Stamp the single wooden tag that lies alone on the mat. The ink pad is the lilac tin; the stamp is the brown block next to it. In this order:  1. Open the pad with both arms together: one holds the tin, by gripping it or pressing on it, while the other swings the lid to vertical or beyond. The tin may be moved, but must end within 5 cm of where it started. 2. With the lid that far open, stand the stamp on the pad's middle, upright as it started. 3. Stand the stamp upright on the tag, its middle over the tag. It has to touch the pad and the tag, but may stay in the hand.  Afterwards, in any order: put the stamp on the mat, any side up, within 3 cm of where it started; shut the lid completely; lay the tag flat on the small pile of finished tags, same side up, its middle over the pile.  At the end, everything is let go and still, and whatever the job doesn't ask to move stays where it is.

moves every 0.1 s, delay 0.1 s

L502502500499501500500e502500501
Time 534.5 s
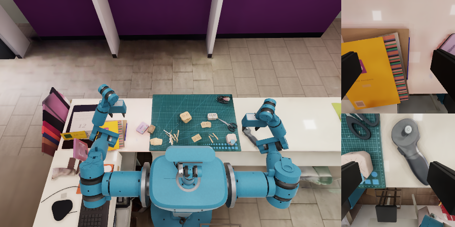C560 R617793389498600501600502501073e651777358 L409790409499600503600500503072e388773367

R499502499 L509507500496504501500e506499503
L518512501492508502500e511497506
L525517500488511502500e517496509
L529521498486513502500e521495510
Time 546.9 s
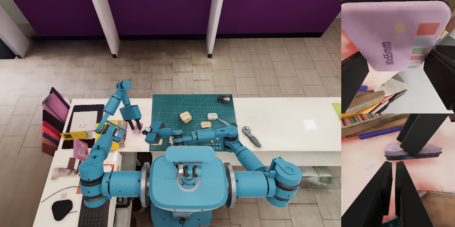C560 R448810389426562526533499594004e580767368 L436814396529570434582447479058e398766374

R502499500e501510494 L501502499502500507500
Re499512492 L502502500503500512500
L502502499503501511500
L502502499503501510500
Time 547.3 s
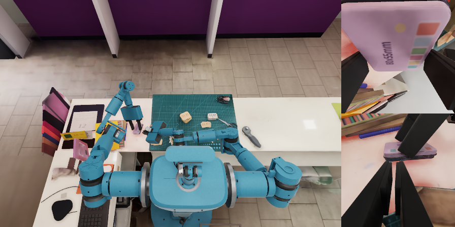C560 R449810389426562527534500594004e581770367 L436814396519575436588459478058e399767374

L502503499503500510500
L502503500502500509500
Re499508494 L501502500502500507500
Re499508494 L502502499502500507500
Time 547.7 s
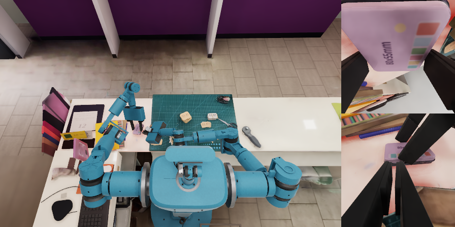C560 R449809390426562527533499594004e581770367 L437815396510579439593471477058e402767375

L501502499502500508500
L501502500502500508500
L502502500502500508500
L501501500502500506500
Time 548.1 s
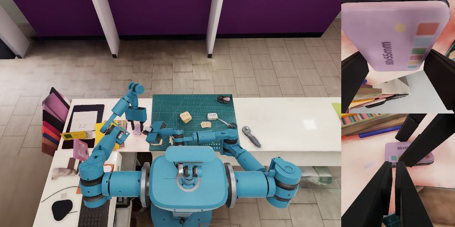C560 R449810390426562527534500594004e581771366 L437816396500581441596482476058e404767375

L501501499502500506500e501497502
L501502499502500507500e502496503
L500502500502500508500
Re499505496 L501502500502500508500
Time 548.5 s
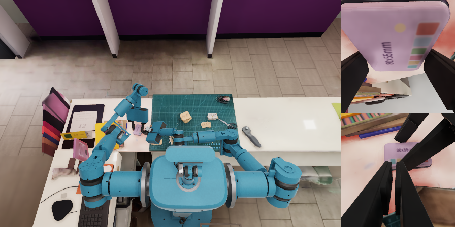C560 R449810390426562527534500594004e581772365 L438817396493582443597492476058e406767376

Re499505496 L501502500502500506500
L501501500501500503514
L500500500500500501510
hold
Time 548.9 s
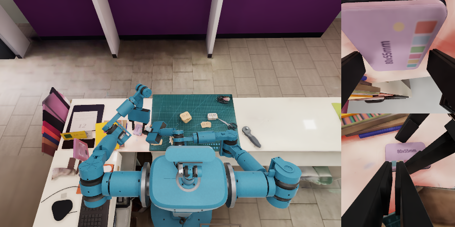C560 R449810389426562527534500594004e580773365 L438818396488582444597497476069e407767376

hold
hold
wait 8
L500500500500500500495
L500500500500500500495
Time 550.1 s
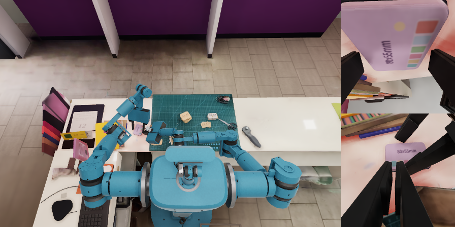C560 R449810389426562527533500594004e580773365 L438818396488582444597498476065e408767376

L500500500500500500491
L500500500500500500491
L500500500500500500491
L500500500500500500491
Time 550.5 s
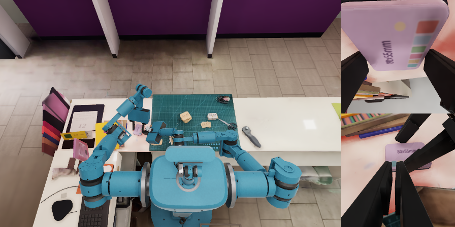C560 R449810389426562527533500594004e580773365 L438818396488582444597498476057e408767376

L500500500500500500495
L500500500500500500495
L500500500500500500495
L500500500500500500505
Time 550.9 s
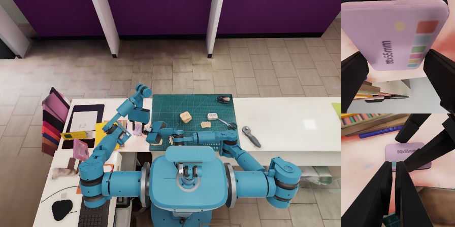C560 R449810389426562527533500594004e580773365 L438818396488582444597498476057e407767376

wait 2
L500498500499500496500
L500496500498500492500
L498496500497500488500
L497496501496500484500
L497496501496500484500
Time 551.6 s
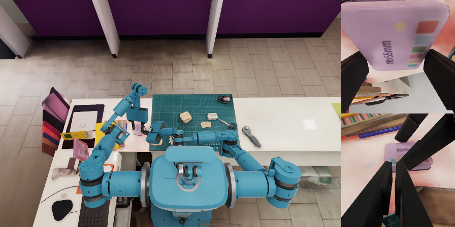C560 R449810389426562527533500594004e580773365 L438816396502580441595479475057e403767376

L497496501496499484500
L498498501497499491500
R498501500 L498498501498500494500
R497502501 L498498500498500492500
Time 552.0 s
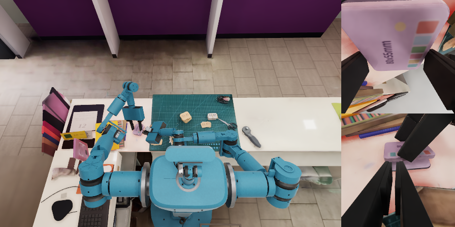C560 R449810390426562527534499594004e580773364 L437815396515576437590463477057e399766375

R497502501 L498498500498499491500
R498502501 L498498501498500492500
R499502500 L499499501499500496500
R498501500 L500499500499500498500
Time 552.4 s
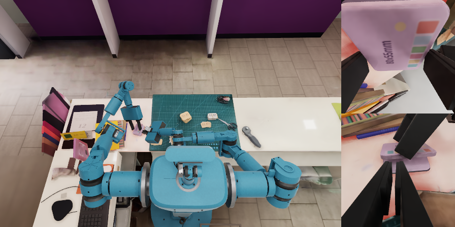C560 R448810390426562527534499594004e579773364 L436814396523573435586453478057e397766375

R498501501 L499500500499500497500
R498502500 L499500500499500497500
R498502500 L499499500499500497500
R498502500 L500499500500500497500
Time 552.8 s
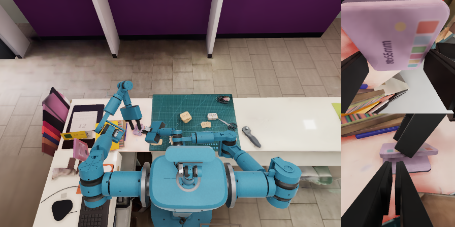C560 R447811391426562527534499594004e579773364 L436814396526571434583449479057e397766375

R499502501 L499500500500500497500
R499501501 L499500501499500497500
R498501501 L499499501499500497500
R498501500
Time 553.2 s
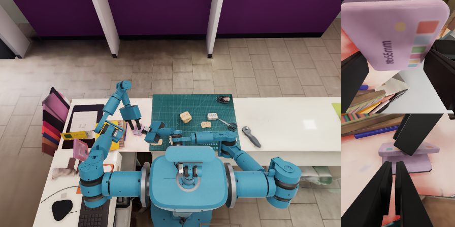C560 R447812391426562527534499594004e578773364 L436814396529569434581445479057e396765375

R498502500 L499500500499500498500
R498502501 L500499500499500497500
R499501500 L500499500499499497500
R499501500
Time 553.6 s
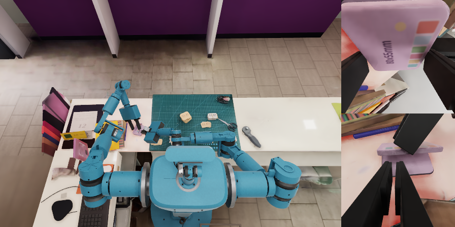C560 R446812391426562527534499594004e577773363 L436813396532567433579442480057e396765375

hold
hold
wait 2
R498501500
R495503500
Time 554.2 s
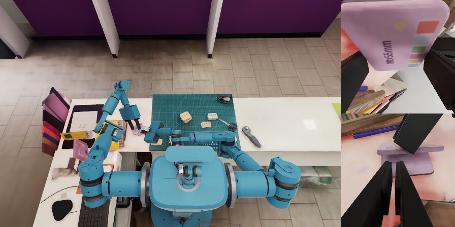C560 R446813391426562527534499594004e577773363 L435813396532567433579442480057e396765375

R494504500
R495503500
R497502500
R497502500
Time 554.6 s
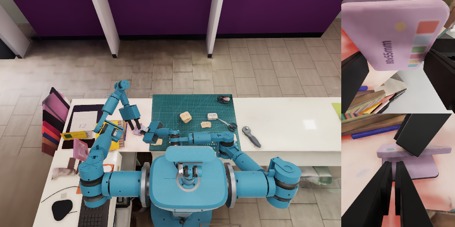C560 R444814391426562527534499594004e575773362 L435813396532567433579442480057e396765375

R497503500
R497503500
R497503500e498496502
R497502500e498495502
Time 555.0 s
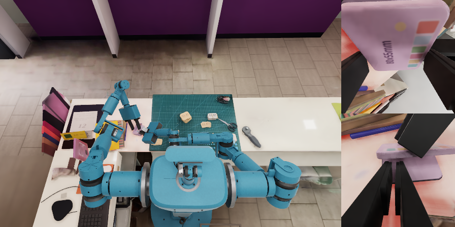C560 R442816391426562527534499594004e574772362 L435813396532567433579442480057e396765375

R498501501
R498502500
R498501500
R499501500
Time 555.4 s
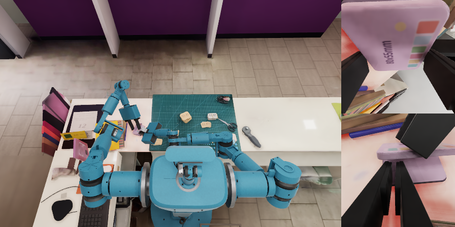C560 R441816391426562527534499594004e573772362 L435813396532567433579442480057e396765375

R499502501
R499503500
R500503500
R499502500
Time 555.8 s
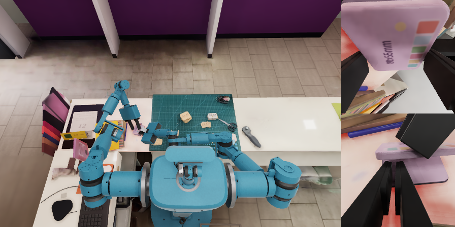C560 R441817391426562527534499594004e572772361 L435813396532567433579442480057e396765375

R499502500
R499502500
R500503500
R500503500
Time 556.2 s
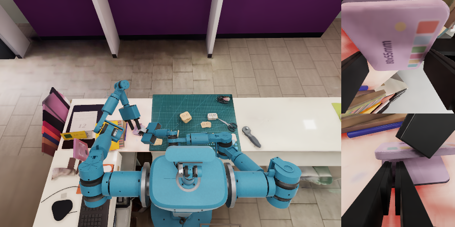C560 R441817392426561527534499594004e572772361 L435813396532567433579442480057e396765375

hold
hold
hold
hold
L500500500500500500514
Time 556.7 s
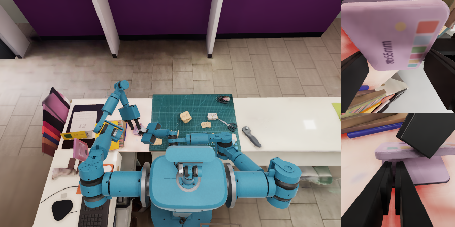C560 R440817392426561527533499594004e572772361 L435813396532567433579442480057e395765375

L500500500500500500508
hold
hold
hold
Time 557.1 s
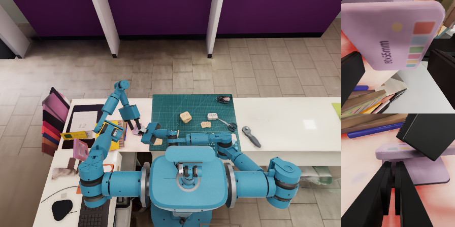C560 R440817392426561527533499594004e572772361 L435813396533567433579442480066e396765375

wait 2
L501500503502500508500
L501499506504501516500
L503499508505501518500
L503499508505500519500
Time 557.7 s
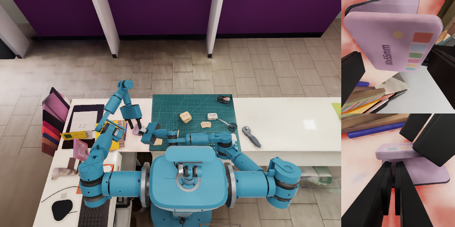C560 R440817392426561527533499594004e572772361 L436813399519575436588459479066e399763376

L503500506505501518500
L503501506505501518500
L501501504505500518500
L500500503505501518500
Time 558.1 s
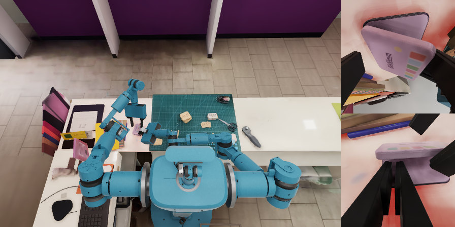C560 R440817392426561527533499594004e572772361 L436814401497581442596487477065e406761379

L497495503503501512500
L494490502502500506500
L492489502
L491490503
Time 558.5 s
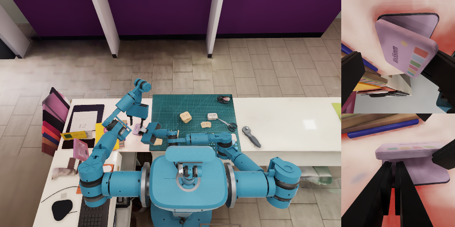C560 R440817392426561527533499594004e572772361 L434810402487582445597500476065e408759380

L488491504
L486491504
L486493504
L486496504e487491502
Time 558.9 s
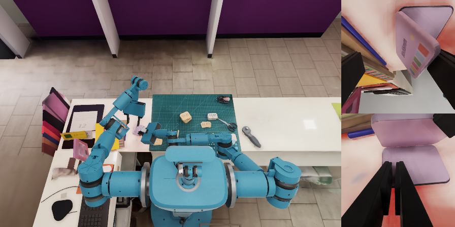C560 R440817392426561527533499594004e572772361 L429807403486582445597500476065e405756381

L487498503e487491502
L486498503
L486499504
L486499504
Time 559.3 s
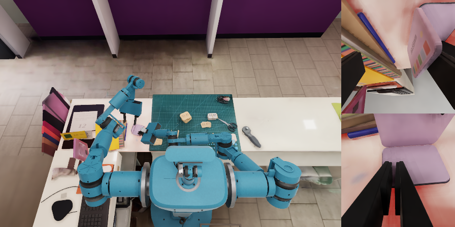C560 R440817392426561527533499594004e572772361 L423806405487582445597499476065e401754381

L491499502
L495498501
L497497501
L501487502
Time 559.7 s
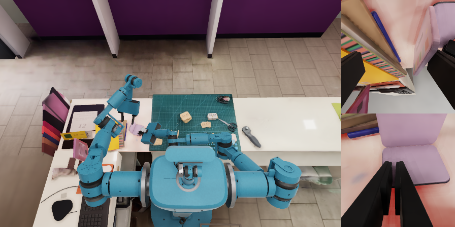C560 R440817392426561527533499594004e572772361 L421805405487582445597500476065e399752382

L505477503
L510468507
L513464509
L508479506
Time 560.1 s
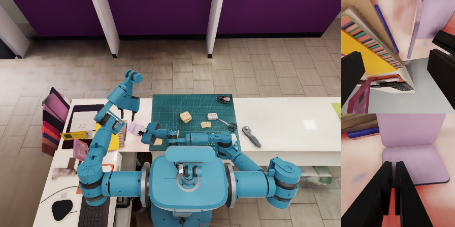C560 R440817392426561527533499594004e572772361 L424793408486582445597500476065e402747384

L503494502
hold
hold
R500495500
R500490500
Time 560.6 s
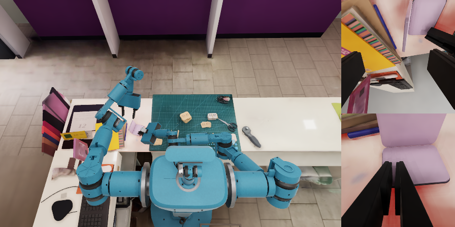C560 R440817391426562527534499594004e573771362 L425792408486582445597500476065e404744385

R507480501500500500540
R513473501500501500540
R525470504498504498537
R534470503495506497521
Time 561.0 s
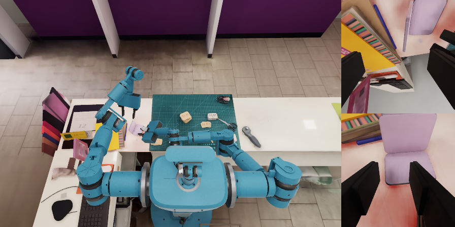C560 R446807391428564527536500593048e577769366 L425792408486582445597500476065e404744385

R537469504495508497506
R539469505495508497500e517496509
R538469505495508497500e515497507
R538469504494508497500
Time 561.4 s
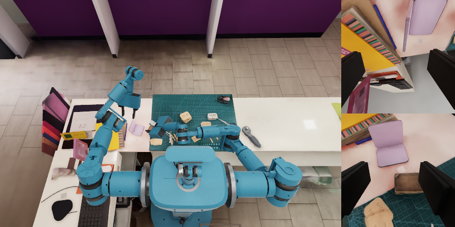C560 R463795393435570530547505588053e584765371 L425792408486582445597500476065e404744385

R538468504494508496500
R538469505495508496500e508492507
R521481503498504499500e503500501
R504494500
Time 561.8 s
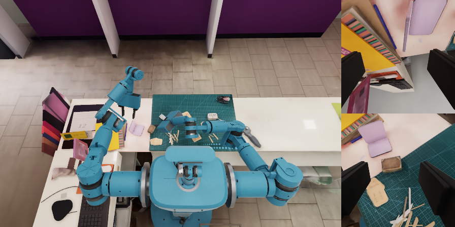C560 R477783395442575532556509582053e588762374 L425792408486582445597500476065e404744385

R500500500
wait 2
R507503501497502499500e502499501
R527512505491508496500e511500503
R552521508484516493500e522502505
